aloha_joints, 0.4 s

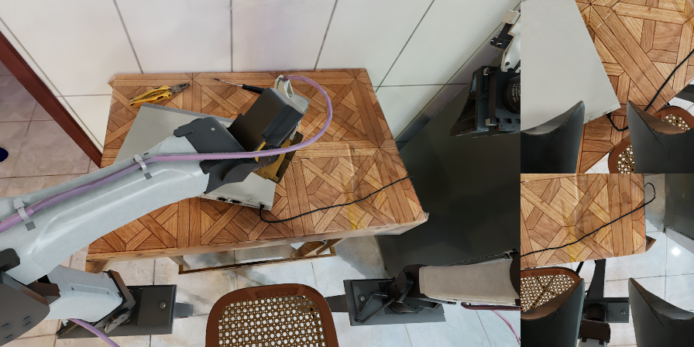R joints -12 85 109 -87 -5 -9, 271 -357 312, 46 0 -89, -2 -100 -1, 41. L joints -53 90 76 -32 -9 -16, 264 -9 191, 54 -45 -71, -57 -82 8, 41. Camera -16 70 681, 45 -9 -89, -3 -100 9
[-0.920, 1.566, 1.321, -0.565, -0.158, -0.285, 0.47, -0.211, 1.484, 1.905, -1.524, -0.091, -0.165, 0.47]

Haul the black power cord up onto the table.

[-1.020, 1.737, 1.387, -0.400, -0.180, -0.263, 0.46, -0.299, 1.478, 1.844, -1.453, -0.116, -0.399, 0.46]
